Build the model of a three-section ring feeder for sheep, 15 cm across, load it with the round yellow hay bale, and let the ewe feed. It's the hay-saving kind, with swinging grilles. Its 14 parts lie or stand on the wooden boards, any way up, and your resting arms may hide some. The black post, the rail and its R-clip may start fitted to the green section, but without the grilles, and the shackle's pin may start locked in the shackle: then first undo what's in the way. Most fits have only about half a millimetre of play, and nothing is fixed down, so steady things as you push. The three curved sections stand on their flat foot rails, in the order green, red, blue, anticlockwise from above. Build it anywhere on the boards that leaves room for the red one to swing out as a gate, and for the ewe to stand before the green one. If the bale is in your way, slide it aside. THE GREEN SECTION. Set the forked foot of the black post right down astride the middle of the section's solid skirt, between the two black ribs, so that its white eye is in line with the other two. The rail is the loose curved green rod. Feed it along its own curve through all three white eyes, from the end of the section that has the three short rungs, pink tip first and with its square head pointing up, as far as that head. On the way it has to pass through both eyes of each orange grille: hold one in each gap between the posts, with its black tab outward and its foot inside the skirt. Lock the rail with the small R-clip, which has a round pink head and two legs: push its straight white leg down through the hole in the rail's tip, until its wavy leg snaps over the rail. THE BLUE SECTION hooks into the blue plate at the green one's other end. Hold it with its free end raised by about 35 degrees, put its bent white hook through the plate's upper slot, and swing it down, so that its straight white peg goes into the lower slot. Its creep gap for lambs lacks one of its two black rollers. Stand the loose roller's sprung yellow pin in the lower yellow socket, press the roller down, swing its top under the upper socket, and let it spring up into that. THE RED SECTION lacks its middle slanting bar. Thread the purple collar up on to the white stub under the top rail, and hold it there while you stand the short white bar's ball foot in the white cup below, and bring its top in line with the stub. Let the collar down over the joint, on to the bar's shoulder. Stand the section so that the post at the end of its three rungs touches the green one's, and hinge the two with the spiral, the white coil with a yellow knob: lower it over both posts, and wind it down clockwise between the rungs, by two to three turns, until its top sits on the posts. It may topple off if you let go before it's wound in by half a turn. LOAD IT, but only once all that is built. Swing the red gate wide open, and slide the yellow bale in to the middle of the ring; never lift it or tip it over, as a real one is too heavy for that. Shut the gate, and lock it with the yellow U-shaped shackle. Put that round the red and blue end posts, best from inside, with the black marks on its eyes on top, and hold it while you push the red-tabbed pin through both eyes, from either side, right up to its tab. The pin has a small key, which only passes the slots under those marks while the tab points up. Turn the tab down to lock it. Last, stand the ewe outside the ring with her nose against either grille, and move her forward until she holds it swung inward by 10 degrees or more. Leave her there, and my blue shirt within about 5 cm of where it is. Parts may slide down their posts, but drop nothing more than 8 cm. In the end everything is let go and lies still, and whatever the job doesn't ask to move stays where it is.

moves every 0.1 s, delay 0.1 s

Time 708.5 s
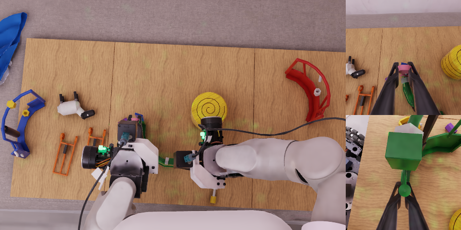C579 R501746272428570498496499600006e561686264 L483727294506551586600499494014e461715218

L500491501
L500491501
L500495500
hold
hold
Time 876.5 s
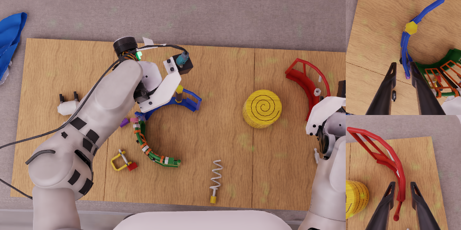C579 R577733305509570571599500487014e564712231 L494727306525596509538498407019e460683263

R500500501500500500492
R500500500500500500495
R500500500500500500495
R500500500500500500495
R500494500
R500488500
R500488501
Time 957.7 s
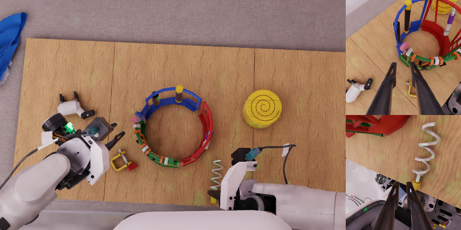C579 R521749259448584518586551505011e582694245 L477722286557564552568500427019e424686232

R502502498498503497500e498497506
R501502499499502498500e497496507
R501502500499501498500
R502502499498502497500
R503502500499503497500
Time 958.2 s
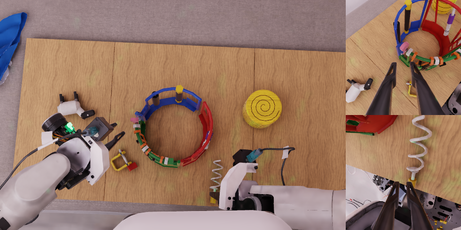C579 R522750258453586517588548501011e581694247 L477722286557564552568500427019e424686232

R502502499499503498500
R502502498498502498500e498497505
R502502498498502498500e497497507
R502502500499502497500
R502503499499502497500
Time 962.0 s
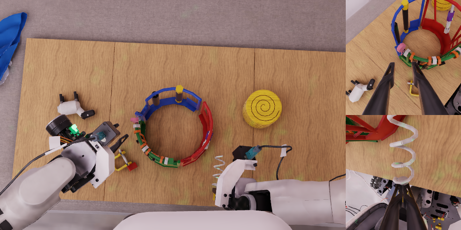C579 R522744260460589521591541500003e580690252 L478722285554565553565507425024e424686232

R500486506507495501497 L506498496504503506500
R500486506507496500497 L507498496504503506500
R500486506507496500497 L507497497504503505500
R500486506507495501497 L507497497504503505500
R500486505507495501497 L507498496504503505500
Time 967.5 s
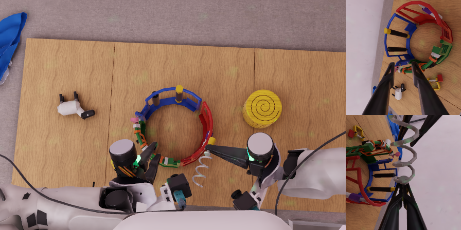C579 R515711275408527527482406530003e580665260 L495715276533567566522563426024e434690245

hold
R499500500507496497497
R498500500514492495497
R497500500516491495497
R497500501516491495497e504506497
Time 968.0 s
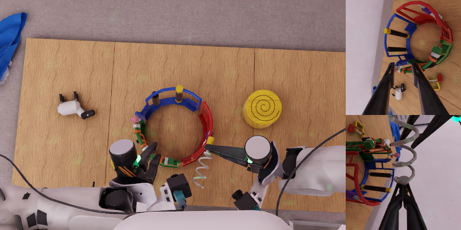C579 R514711275407527524476404515003e579665260 L495715276533567567522563426024e434690245

R497500501517491495497e506508495
R498500501517492496497
R498500501516491495497
R497500501516491495497
R497500502517491495497e503506498
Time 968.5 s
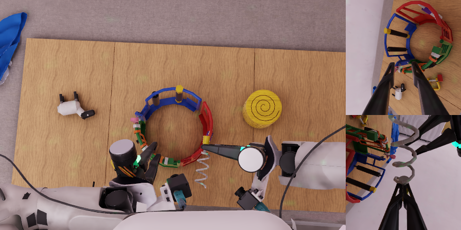C579 R513711275406528517469407481003e580666260 L495715276533567567522563426024e434690245

R497501502517491496497e504508497
R497501502517492497497
R496500502517491496497
R496500502516491496497
R496499502517491496497
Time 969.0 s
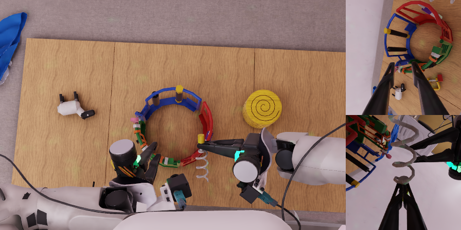C579 R511712276405531510468421448003e579667260 L495715276533567567522563426024e434690246

R496500502517491496497
R496499503517491497497 Le499495503
R496499503517491497497 Le499495503
R495499503517490497497
R495500503517490497497
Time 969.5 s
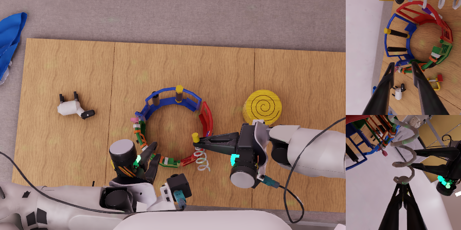C579 R510712277406534505475443421003e577666262 L495715276533567566522563426024e434689246

R496500503517490497497e497502502
R496500503517490497497e497502502
R496501503516491498497
R495501503516490498497
R496501503516489497497
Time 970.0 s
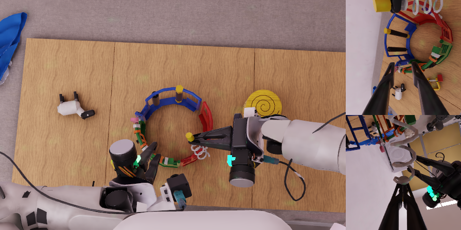C579 R508712279408538499490471405003e575667263 L495715276533567567522563426024e434689246

R496500503517489497497
R495500503516489498497
R495501503516489498497
R496501502516489498497
R496502503516489498497
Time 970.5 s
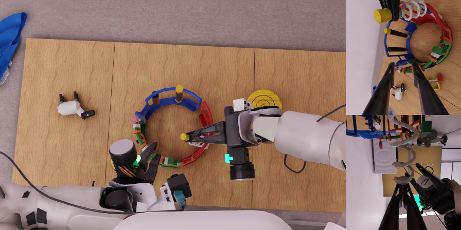C579 R506713280410543492509501400003e571666265 L495715276533567567522563426024e434689246

R496502503516488497497
R496502503515488497497 Le499495503
R497503503515488497497 Le499495503
R497503502515487497497
R496503502515487498497
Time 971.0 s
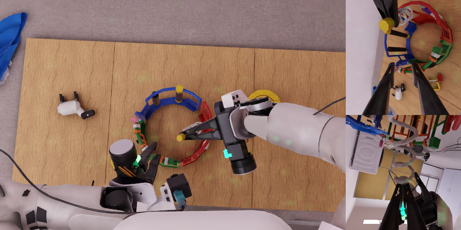C579 R505715282415550486531528409003e567665266 L495715276533567566522563426024e434688247

R494504502515488498497
R494506502514489498497
R495504501509493498497e486493504
R495503500503497499497e488493503
R495503499502498499497
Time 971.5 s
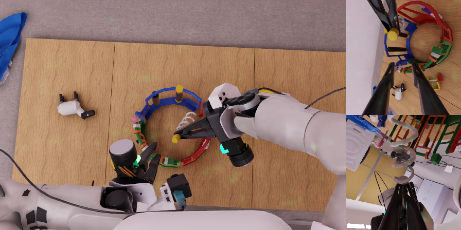C579 R502717282419556483547544423003e562664268 L495715276533567567522563426024e434688247

R495504499
R495504499
R495503499501499500497
R495503499
R496503499
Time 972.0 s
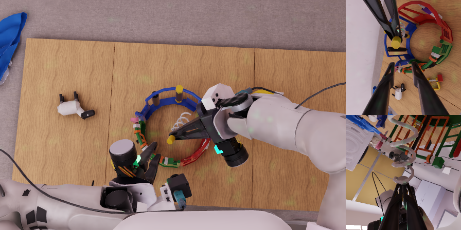C579 R500719282420557483548546425003e559664268 L495715276533567567522563426024e434688247

R496503499501499500497
R496502499e492497501
R497502499e493497501 Le500495503
R497501500 Le500495503
R497502500501499500497
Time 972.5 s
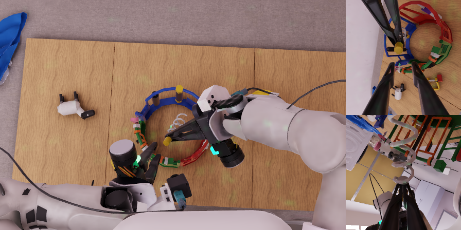C579 R498720282420557483549546426003e557664269 L495715276533567566522563426024e434687248

R497502499
R497502499
R497502499
R496502499501500500497
R496502499
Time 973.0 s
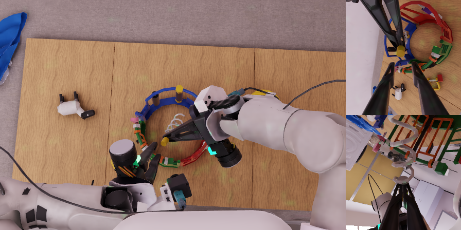C579 R497721282420557483549547427003e555665269 L495715276533567567522563426024e434687248

R497502499501499500497
R498501499
hold
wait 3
L501502502
L502503504
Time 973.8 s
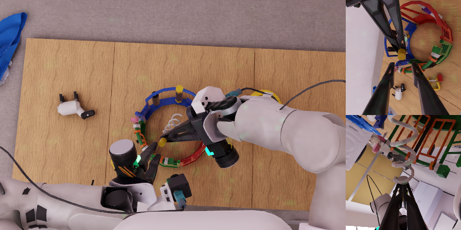C579 R496721281420557483550548428003e555666269 L495715276533567567522563426024e434687248

L503504504500501500500
L502503503
L502503503
L502503503
L502502503
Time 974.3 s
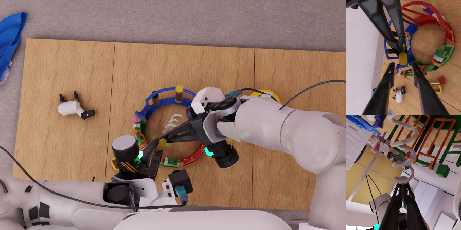C579 R496721281420557483550548428003e555666269 L496717278534567566522563426024e435687249

L502502502
L502502502
L501502503
L501502502
L502502502
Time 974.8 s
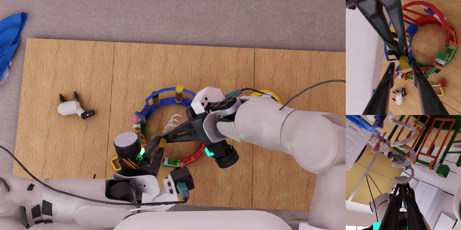C579 R496721281420557483550548428003e555666269 L496718279534567566521563426024e436687249

L502502502
L501503502
L501503502
L502503502
L502503501
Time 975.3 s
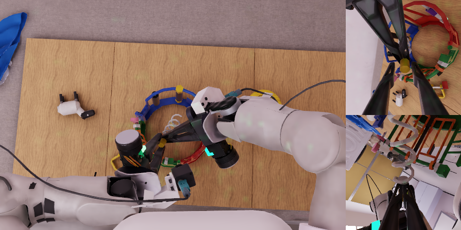C579 R496721281420557483550548428003e555666269 L497719280534567567522563426024e436688249

L501502500500501500476
L500501500500501500476
L500501500500500500489
L500501500500500500491
L500501500500500500491
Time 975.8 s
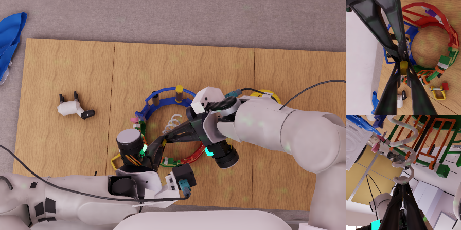C579 R496721281420557483550548428003e555666269 L497719281535566566521563426010e437688249

L500501500500500500491
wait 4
R500500500500500500516
R500500500500500500516
R500500500500500500512
hold
hold
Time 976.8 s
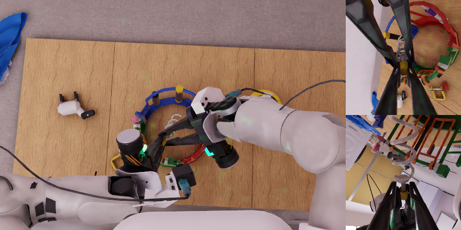C579 R496721281420557483550548428018e555665269 L497719281534566566521563426010e437688249

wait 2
R505497501
R509493502
R512492504
R513492503
R510494502
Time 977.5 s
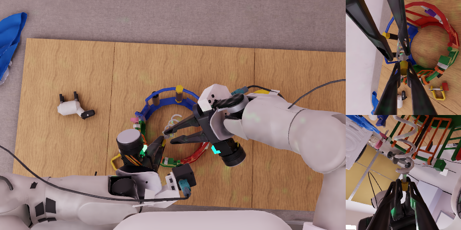C579 R499719282420557482550548428018e557663269 L497719281535566566521563426010e437688249

R504498501
hold
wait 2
R505502502497508502500
R509503505495515504500
R511503505494518504500
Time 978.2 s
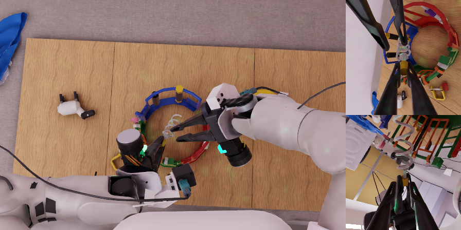C579 R502718283418555487544547423018e561663268 L497719281535566566521563426010e437688249

R511502505494518505500
R511502504494518505500
R511503505494518504500
R511503505494518504524
R511503505494518505524e518512492
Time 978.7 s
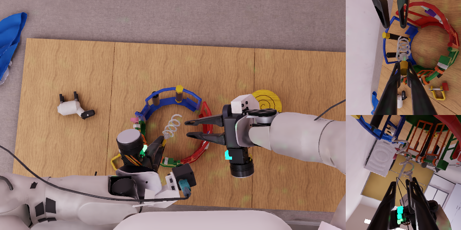C579 R508719286413549510512540409023e569665266 L497719281535566566521563426010e437688249

R511503504494518504513e518513491
R511503504493519504500
R511503504493518504500
R511504505493518504500
R511503505493518504500
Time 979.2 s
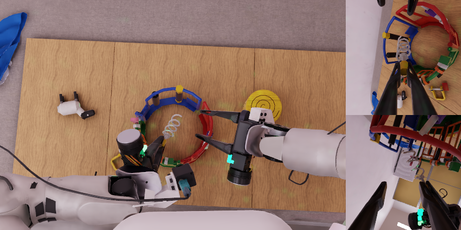C579 R513721289417545533478529407041e576670262 L497719281535566566521563426010e437688249

R512503504493518504500
R512504504493517503500
R512504504492517503500
R512503504492518504500
R512503504492518504500
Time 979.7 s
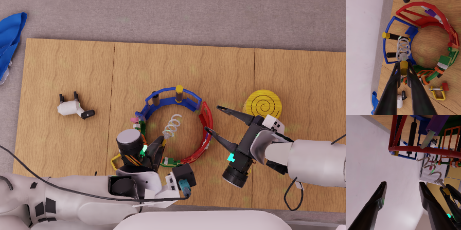C579 R519722291428546553448515416041e580673259 L497719281535566566521563426010e437688249

R511504504491517503500
R511504504491517503500
R512504504492517503500
R512504503491517504500
R512503503491517504500
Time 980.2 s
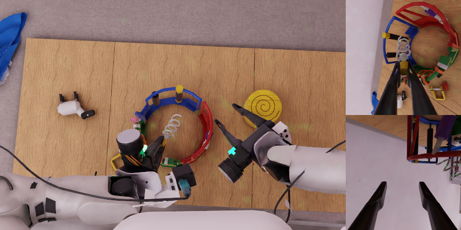C579 R525724294445551566423500436041e582675257 L497719281535566566521563426010e437688249

R512503503491517504500
R512504504491516504500
R512504503491516504500
R513504504491517504500
R512504504490516505500e500498501
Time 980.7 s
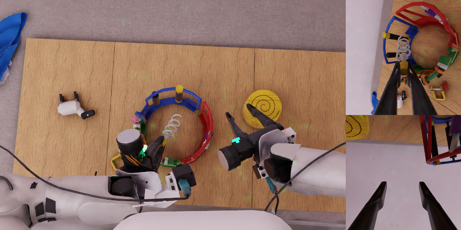C579 R531726295462560571408485463041e583677255 L497719281535566566521563426010e437688249

R512504504490516505500e500496502
R512503505491516504500
R512503504490516505500
R513504503490516505500
R513504503490515505500 L502495498493499503491
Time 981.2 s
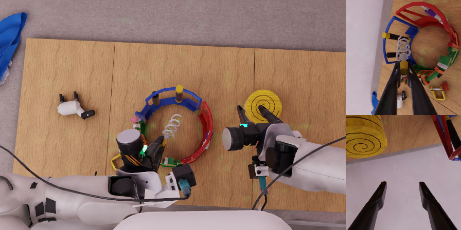C579 R537728297476570567404472495041e584677255 L497719281535566566521563426010e437688250

R512504503490515506500e499492503 L505491495486498507491
R513504504490516506500e498490505 L507487495485499507491
R512502505490515506500 L507488495485499507491
R511503504490515507500 L506489495485499507491
R512504504490515507500 L507488495485499507491e516479517
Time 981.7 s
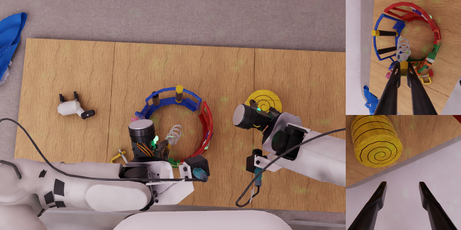C579 R543730299485581557412463530041e584675255 L500715277523586545516542411010e443683257

R513504503490514507500e499492503 L507488495485498508491e516476517
R513504503490514508500e499489504 L506488496485498508491
R512502505491514508500 L506489495485499507491
R511503503490514508500 L506488495485499507491
R511503503490514509500 L505491495485498508491
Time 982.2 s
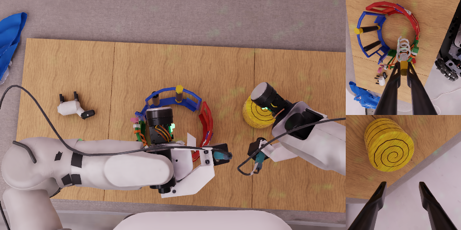C579 R548731300486588545427460556041e584673256 L503709274512597520515519403010e451675263

R512504503490514509500 L505494495485498509491
R510503503493511507500e498493503 L504503497490499506491
R507502502495507505500e497491504 L502509499496500502491
R504500502497505503500 L500512499e503493501
R504500501497505503500 L500511499498500501491e504489501
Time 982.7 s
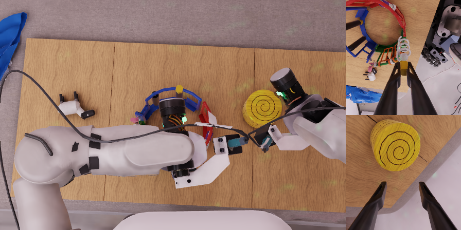C579 R552733301482592536445460573041e583672256 L505709272503600502515502401010e457669265

R504500502497504503500 L499509501499499502491
R504501501497504502500 L501509499498499502491
R503501501498503501500 L500507499
R504502501497505504500e497494504 L500504500e503488500
R505502501496507506500e496494504 Le503484500
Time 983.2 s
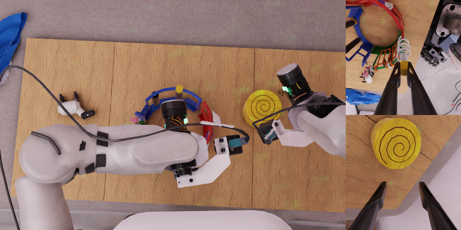C579 R554733302479592532452462579041e583671257 L505713272501600500516500401010e458667266

R506501503496506505500
R505501502496506505500
R505502501496506504500
R504501501497505504500 Le502490500
R504501501497505504500 Le502488499
